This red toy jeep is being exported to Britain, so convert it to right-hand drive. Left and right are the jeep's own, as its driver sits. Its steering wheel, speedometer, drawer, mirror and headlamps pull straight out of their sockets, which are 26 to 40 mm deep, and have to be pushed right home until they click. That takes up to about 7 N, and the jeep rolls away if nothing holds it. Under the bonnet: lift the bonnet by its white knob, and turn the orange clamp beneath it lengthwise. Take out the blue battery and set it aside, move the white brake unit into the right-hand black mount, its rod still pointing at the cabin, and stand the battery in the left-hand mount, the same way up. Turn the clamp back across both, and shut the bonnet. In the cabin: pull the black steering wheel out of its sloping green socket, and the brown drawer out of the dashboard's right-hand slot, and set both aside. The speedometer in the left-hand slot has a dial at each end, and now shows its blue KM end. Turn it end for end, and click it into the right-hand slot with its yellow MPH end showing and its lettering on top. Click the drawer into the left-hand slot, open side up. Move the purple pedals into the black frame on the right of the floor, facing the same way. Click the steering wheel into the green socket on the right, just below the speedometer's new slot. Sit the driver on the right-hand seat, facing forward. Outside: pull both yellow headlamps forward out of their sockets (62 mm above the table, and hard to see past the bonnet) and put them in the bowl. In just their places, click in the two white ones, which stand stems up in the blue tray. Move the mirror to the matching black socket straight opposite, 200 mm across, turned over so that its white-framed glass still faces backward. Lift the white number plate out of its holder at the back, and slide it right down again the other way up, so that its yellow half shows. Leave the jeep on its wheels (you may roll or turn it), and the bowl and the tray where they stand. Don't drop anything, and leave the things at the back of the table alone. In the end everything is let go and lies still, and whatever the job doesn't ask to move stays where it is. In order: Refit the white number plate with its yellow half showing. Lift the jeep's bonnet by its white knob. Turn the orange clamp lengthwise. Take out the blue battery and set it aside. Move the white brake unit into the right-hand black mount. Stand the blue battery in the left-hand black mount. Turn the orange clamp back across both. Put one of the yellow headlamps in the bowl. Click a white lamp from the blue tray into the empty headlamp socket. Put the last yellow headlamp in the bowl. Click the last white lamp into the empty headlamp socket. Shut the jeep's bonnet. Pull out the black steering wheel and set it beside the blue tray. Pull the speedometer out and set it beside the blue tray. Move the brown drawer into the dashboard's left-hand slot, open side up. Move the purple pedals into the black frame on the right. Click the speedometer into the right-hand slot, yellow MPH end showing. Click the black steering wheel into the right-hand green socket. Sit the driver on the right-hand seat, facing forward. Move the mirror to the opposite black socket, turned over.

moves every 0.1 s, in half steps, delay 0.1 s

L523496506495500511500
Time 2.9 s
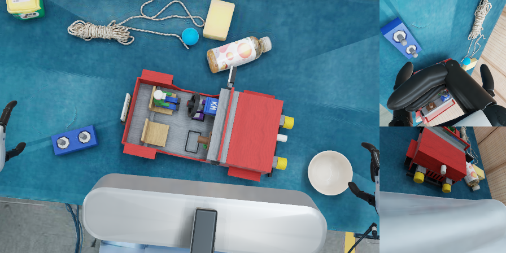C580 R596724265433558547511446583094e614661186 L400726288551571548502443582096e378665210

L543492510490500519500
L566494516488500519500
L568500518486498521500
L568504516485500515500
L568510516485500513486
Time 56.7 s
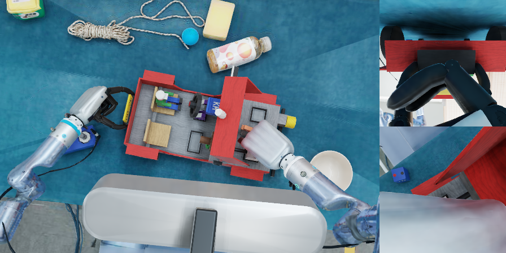C580 R540743276475592471426501567016e582638241 L458759304595526481520500598081e399700212

R498514498
R500514498
R502514500
R500510498
R500506496
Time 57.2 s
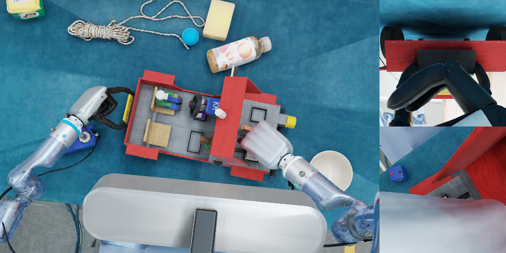C580 R540746276475592471426501567016e582640242 L458759304595526481520500598081e399700212

R500502496
R500500500
hold
hold
hold
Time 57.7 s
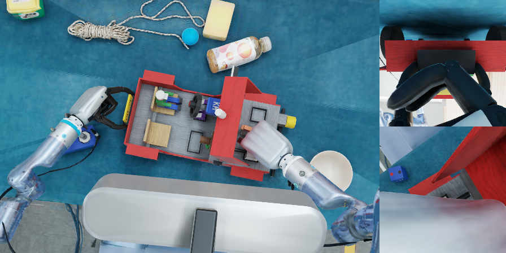C580 R540746276474592471426501567016e582640242 L458759304595526481520500598081e399700212

hold
R500500500500500500529
R500500500502500500529
R500500500500500500519
R500500498500500500506
hold
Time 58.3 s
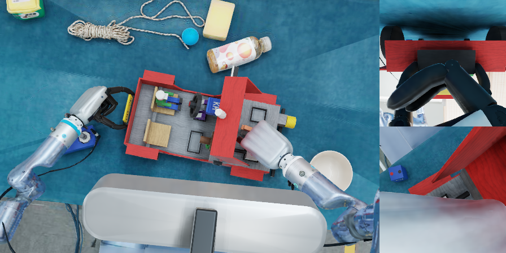C580 R540746276475592471425501567034e582640242 L458759304595526481520500598081e399700212

hold
hold
R500484496
R499468494
R507462491497506508511
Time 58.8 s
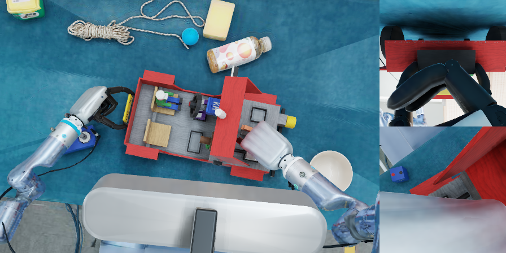C580 R540744276475592471425501567035e583639241 L458759304595526481520500598081e399700212

R515464485493510515511
R526474479492516521507
R530482477490518527500
R536490475488520527500
R534492475490520525500
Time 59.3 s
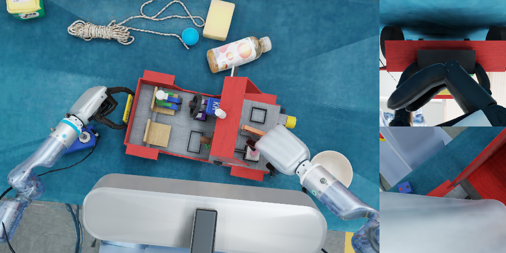C580 R544737271455584469435493576043e589636235 L458759304595526481520500598081e399700212

R529500471490524521500
R527506467488528519500
R521516462487532515500
R516522460487534511500
R512526459485536509500
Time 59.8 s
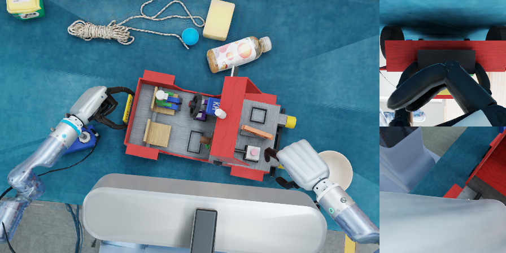C580 R551738263435572475456492589043e597642229 L458759304595526481520500598081e399700212

R513528463487536507500
R509530463487536509500
R507532463487534511500
R505536467489534515500
R505538469490534519500
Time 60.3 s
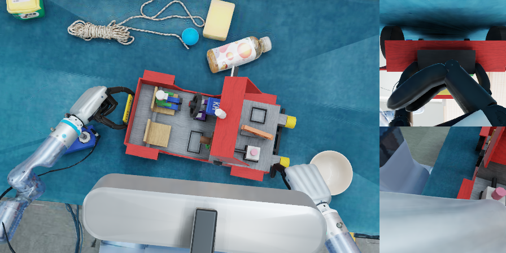C580 R553747253422562490488501599043e603655223 L458759304595526481520500598081e399700212

R504540474492532521500
R502542476494530521500
R500542476494530523500
R500540478494528521500
R501526488495518513500
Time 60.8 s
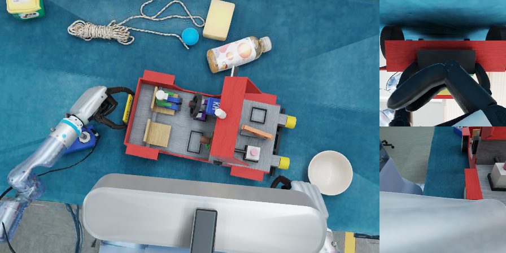C580 R553757246412546509514508599043e606671214 L458759304595526481520500598081e399700212

R501520490497514510500
R501522490497516510500
R499524486497514510500
R501518492497512510500
R502510496499508506500
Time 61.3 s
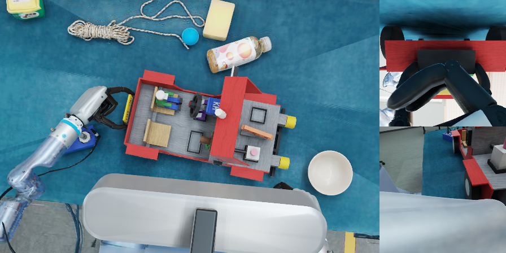C580 R553761244409539517524512596043e606678209 L458759304595526481520500598081e399700212

R499508494498506504500
R499510494499508506500
R501514494499510506500
R501514494499510506500
R502510496498506504500
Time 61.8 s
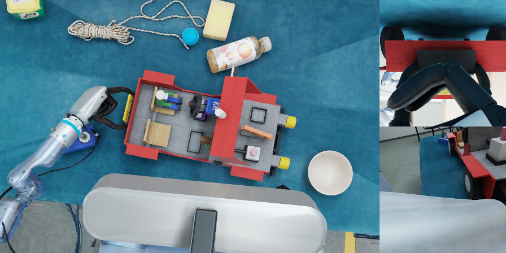C580 R553764242409534524530515594043e605682206 L458759304595526481520500598081e399700212

R502504498
hold
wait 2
R492512499
R482520500
R478524500
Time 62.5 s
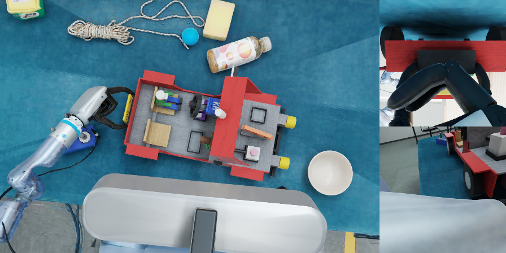C580 R551767242409533524531516594043e604684205 L458759304595526481520500598081e399700212

R480524500500502502500
R488516499
R494506499498502500460
R500502500500500500460
R500500500500500500474
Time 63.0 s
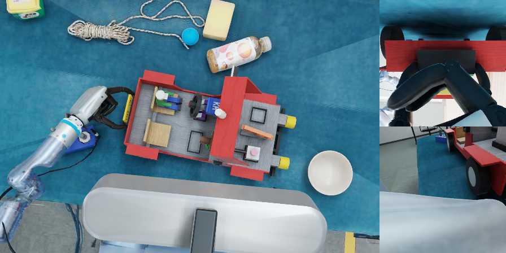C580 R549770242409533525532516594031e602688204 L458759304595526481520500598081e399700212

R500500500500500500474
R500500500500500500474
R500478500
R500456500
R502466502
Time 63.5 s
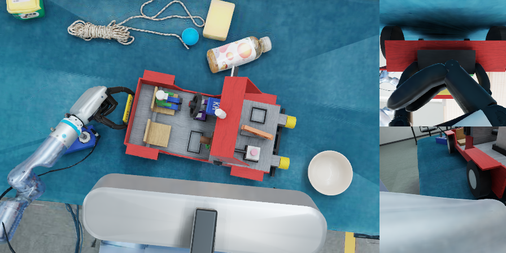C580 R548767242409533525532516593031e602687204 L458759304595526481520500598081e399700212

R502490502
hold
hold
R511474509498496502490
R522448516496492504490
R535420529496488504490
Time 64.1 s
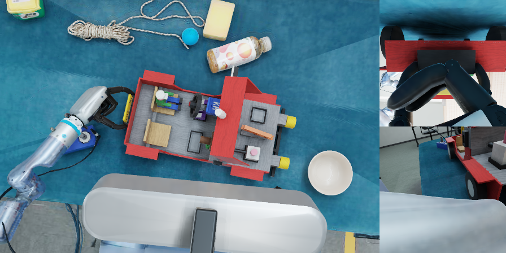C580 R551759244408531523530518594031e605675207 L458759304595526481520500598081e399700212

R539408530494484505490
R538406545496482502490
R533410551494482501490
R520416566496482498490
R515424577495480494490
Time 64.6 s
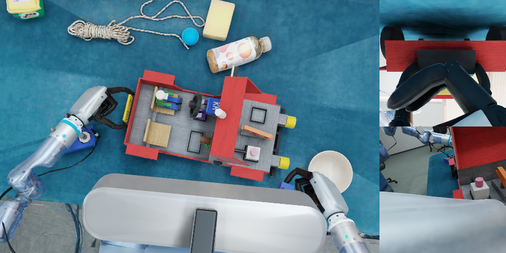C580 R559737256404528510517524596031e606643217 L458759304595526481520500598081e399700212

R503444574497482494490
R500458568499486492490
R494466563498488496490
R498478540500492496490
R496480539501492494490
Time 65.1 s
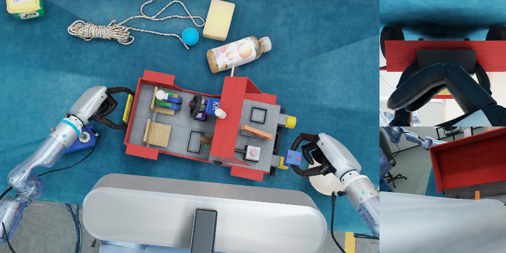C580 R560726271405530500508526596031e597624220 L458759304595526481520500598081e399700212

R495474553498492496490
R495462571500488496490
R496480539502490496490
R490498539504492496490
R481510556
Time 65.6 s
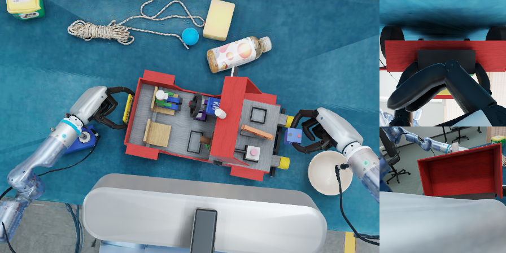C580 R559722284406533494503527596031e593621223 L458759304595526481520500598081e399700212

R474508567502494498490
R470530547504498500490
R469550533506500501490
R466560527505506508490
R482532520504506504490
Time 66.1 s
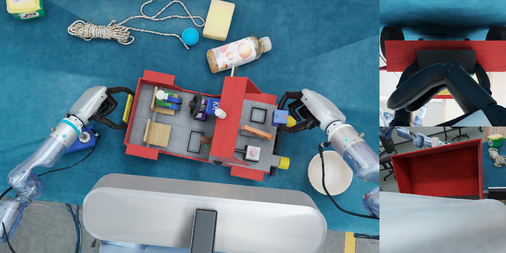C580 R552730296406534493501522598031e590630232 L458759304595526481520500598081e399700212

R479532514505506506490
R480538518506506503490
R477546512503506506490
R483534514504504504490
R487526509
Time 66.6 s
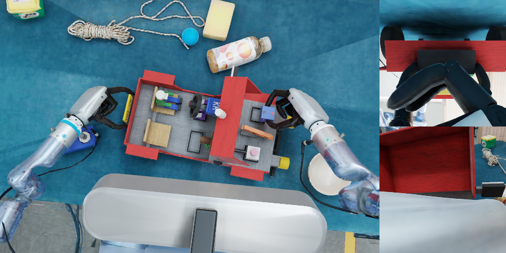C580 R547740299405532498504519598031e589641237 L458759304595526481520500598081e399700212

R491520507502502502490
R495518507
R494516505502502502490
R496512504
R496512504
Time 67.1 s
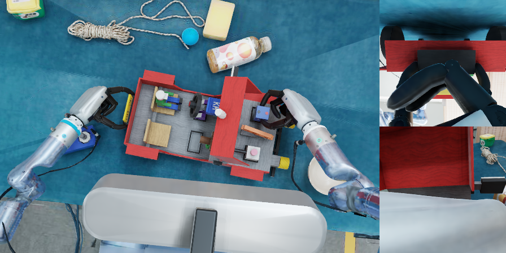C580 R546744300405531500505517598031e588647239 L458759304595526481520500598081e399700212

R496512504
R496512504502502502490
R498508504
R500504502
hold
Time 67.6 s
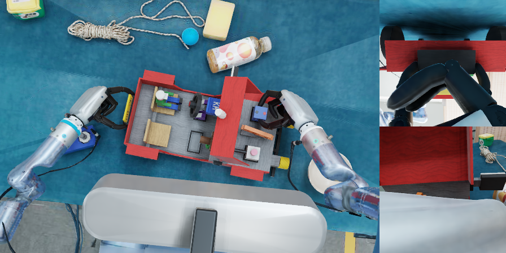C580 R545747301405530500506517598031e588650240 L458759304595526481520500598081e399700212

hold
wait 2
R500502502500500498490
R500506502
R500510500
R500514498
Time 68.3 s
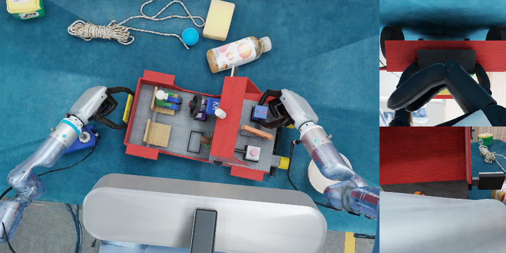C580 R545748301405531501506516598031e587651240 L458759304595526481520500598081e399700212

R502514498
R502514500
R500510498
R500504498
R500500500
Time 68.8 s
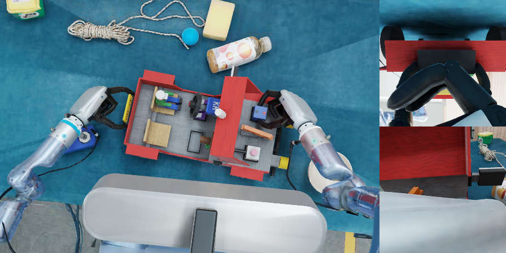C580 R545750302405531501506516599031e587653240 L458759304595526481520500598081e399700212

hold
hold
hold
hold
R500500500500500500528
R500500500500500500528
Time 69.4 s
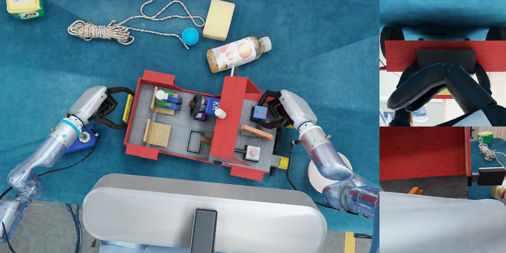C580 R545750302405531501506516598031e587653240 L458759304595526481520500598081e399700212

R500500500500500500521
R500500500500500500505
hold
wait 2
R504484498
R508466495
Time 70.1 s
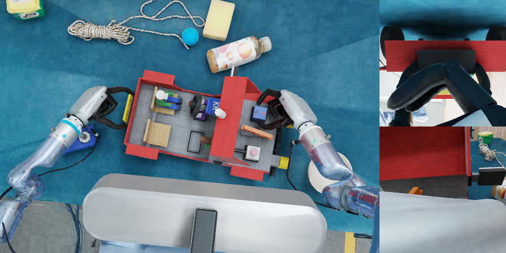C580 R546749301405531501506517598048e587652240 L458759304595526481520500598081e399700212

R514458499505494489500
R518462500508490479500
R522472502510488473500
R522480504509486469500
R518482502509482469460
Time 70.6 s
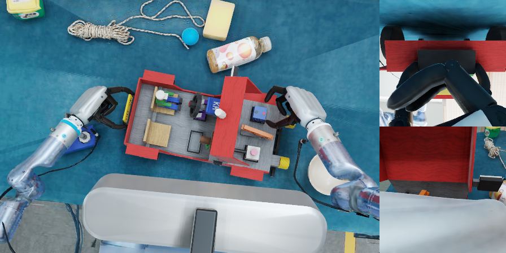C580 R550741301411546496500510599048e587642239 L458759304595526481520500598081e399700212

R516480502511482469460
R514480495513480469480
R507478489514478473500
R502474482512476475500
R498472476512472477500
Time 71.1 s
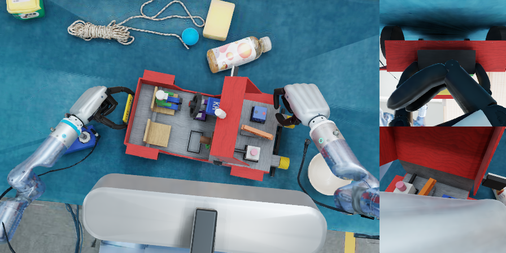C580 R553736299431571486481501598010e583635239 L458759304595526481520500598081e399700212

R491478471516472480500
R491486465520472482500
R486506453523472490500
R485520447526474496500
R480536438526476502500
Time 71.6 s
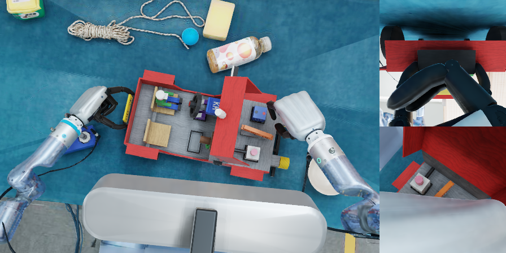C580 R550735290446583485456487589010e586638237 L458759304595526481520500598081e399700212

R478540440529478505500
R486550459518486504500
R492558477506494503500
R504536504
R514514517
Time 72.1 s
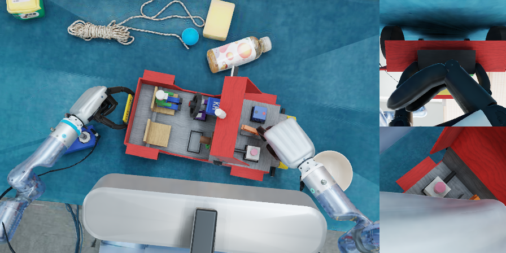C580 R547745282446584491447474581010e592656236 L458759304595526481520500598081e399700212

R519502528
R515502529
R508502517
R501502516
R498502518
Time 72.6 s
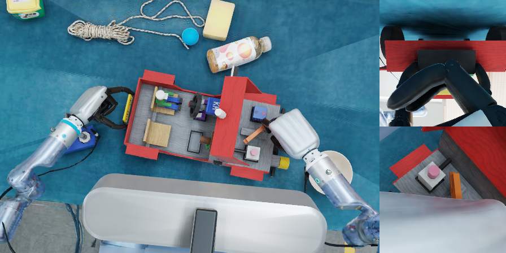C580 R551746288446583491447474581009e592657237 L458759304595526481520500598081e399700212

R496500520
R497500512
R497500508
R493502511
R491502513
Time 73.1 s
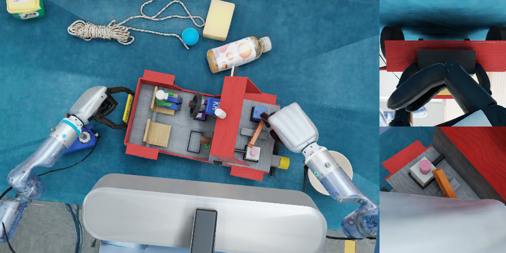C580 R550746292446584491447474581009e590656238 L458759304595526481520500598081e399700212

R491502511
R493500511
R495500507
hold
hold
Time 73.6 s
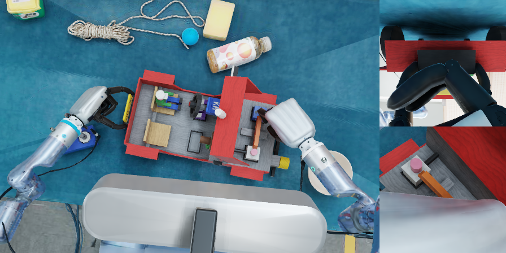C580 R549746294446584491447474581009e589655239 L458759304595526481520500598081e399700212

hold
R504484500
R510468499
R514460501497508494540
R512462497491518489540
R511476493491526489522
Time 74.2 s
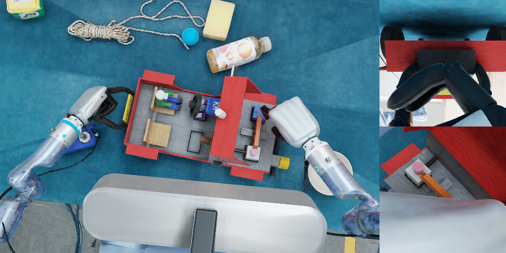C580 R550740293448585491449477583031e589650239 L458759304595526481520500598081e399700212

R513488491493530487505
R516506478491532487500
R516508478495534486500
R516514474495534484500
R514514473495532486500
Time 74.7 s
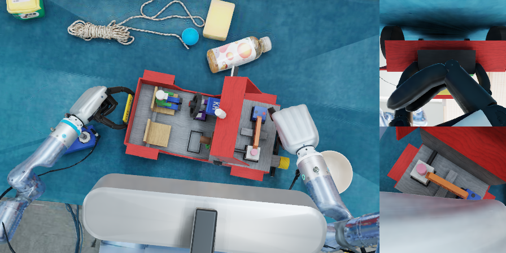C580 R554740289459591498471489595041e585645241 L458759304595526481520500598081e399700212

R515514472495532486500
R515516472495534484500
R514514473495532484500
R515516470495532484500
R513524467495530486500
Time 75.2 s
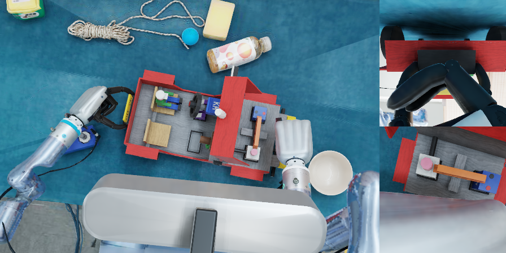C580 R558744282473596504497496600041e576654246 L458759304595526481520500598081e399700212

R507532465495524488500
R505530469495518490500
R504516482497512494500
R503514488500508498500
R503514488500506498500
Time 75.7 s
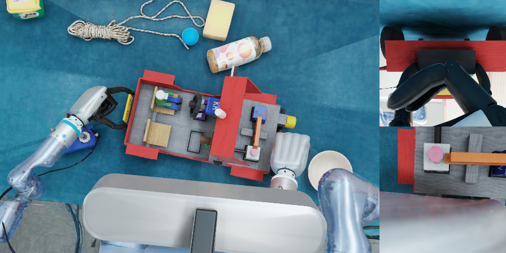C580 R559750275481598504514499599041e569665248 L458759304595526481520500598081e399700212

R502516484498506498500
R503512490
R503512490500504498500
R503510490e484510501
R501512490498504498500e484508501
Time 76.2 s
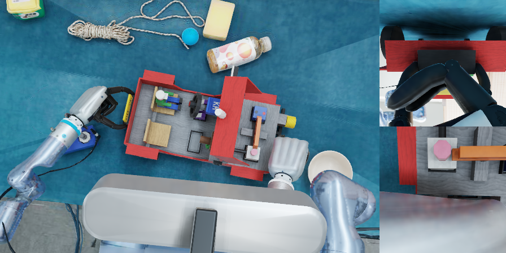C580 R559754272482598504518499598041e566670248 L458759304595526481520500598081e399700212

R503508494
R500506496
hold
hold
R504498500
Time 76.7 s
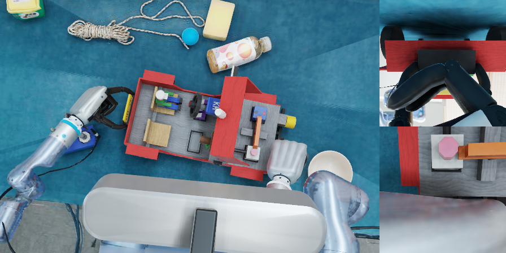C580 R559755271483598503519500598041e565672247 L458759304595526481520500598081e399700212

R504498500
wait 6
R504514500
R510526497
R510532495
R508532497
R502520500500500500460
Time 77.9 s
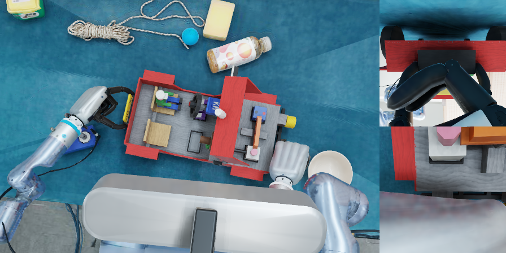C580 R562760271483599504519500598041e565674247 L458759304595526481520500598081e399700212

R498508498500500500460
R498502500500500500476
R498502500500500502476
R498502500500500502476
R506502499
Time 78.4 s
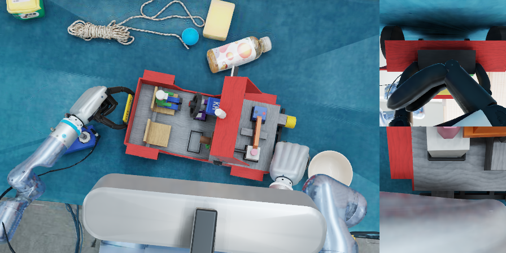C580 R562761271483599504520499598029e566675246 L458759304595526481520500598081e399700212

R514502497
R526500494
R535500493
R533500493 L494502501
R533500493499502494490 L490504503
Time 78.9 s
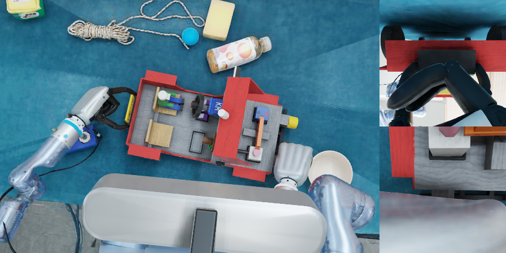C580 R565761270481598504519500598029e569674246 L459758303595525480521500598081e399700212

R518500496 L492502503
R516500497 L494502503
R514500499 L494500503
R512502499 L494500503
R512500497 L496500502
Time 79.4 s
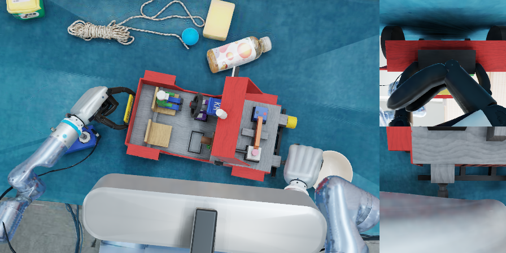C580 R571761269483598504519499598029e571674245 L458759303595525480520500598081e399700212

R512500497
R508500499
hold
hold
hold
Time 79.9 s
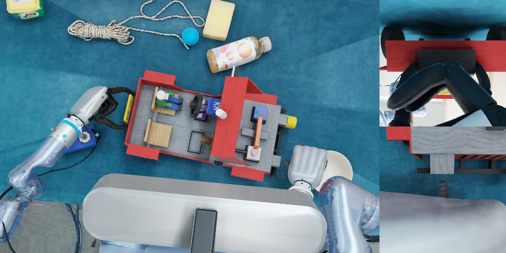C580 R573761268483598504519499598029e573673244 L458759303595526480520500598081e399700212

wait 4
R501480492508496503490
R505458486517494508490
R527448487523490514490
R543448492530488515490
R562460492530488515490
R566470496528488517490e583500442
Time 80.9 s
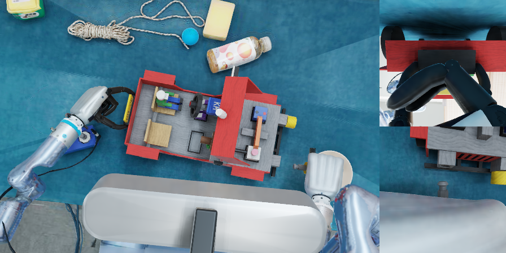C580 R580750266468592523513481597029e583675238 L458759304595526480520500598081e399700212

R548482498517492510490e566494452
R540508500515494515490
R543526508520492520490
R536522501511496511490
R510530497e521516464
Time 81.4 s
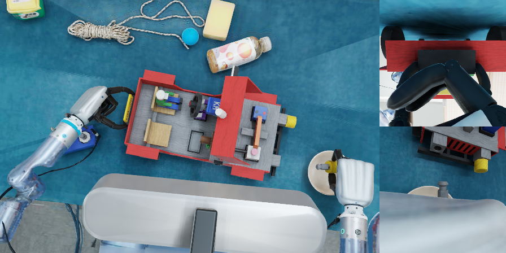C580 R591751267456583534511467594029e595677227 L458759304595526481520500598081e399700212

R498536502502498502490e515522466
R502538502
R500526502502500504490
R498520502
R500518500
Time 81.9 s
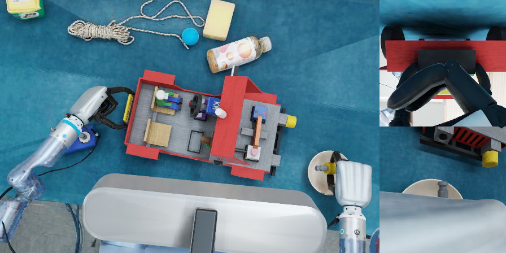C580 R592758267454581535511466593029e597682221 L458759304595526481520500598081e399700212

R498518500
R500516502
R500514502
R500514502e505506487
R500514502e505508486
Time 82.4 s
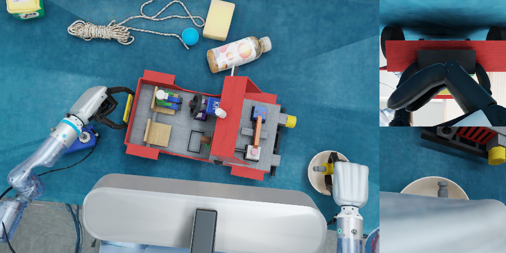C580 R592763266454581535511466593029e596685220 L458759304595526481520500598081e399700212

R500508502
R498502502500500500518
R498500502500500500518
R498500502500500500515
R498498502502500500505
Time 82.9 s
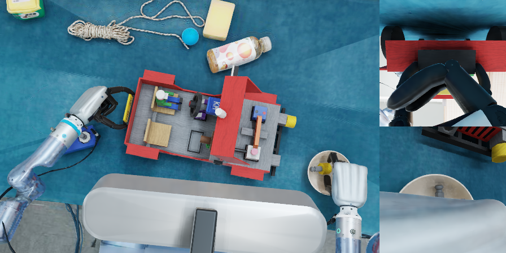C580 R592764266454581535511466594035e597686218 L458759304595526481520500598081e399700212

hold
hold
hold
hold
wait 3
R500474502 L500500500500500500518
